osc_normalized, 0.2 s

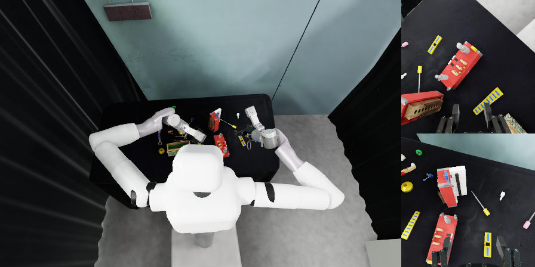R 416 -229 223, 62 31 -72, 45 -89 0, 72. L 385 7 175, 3 -55 -83, -80 49 -35, 42. Camera -193 4 1278, 48 0 -88, 0 -100 0

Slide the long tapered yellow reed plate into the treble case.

[0.000, 0.000, 0.000, 0.000, 0.000, 0.000, -1.00, -0.050, -0.003, -0.084, 0.113, -0.069, -0.188, -0.12]
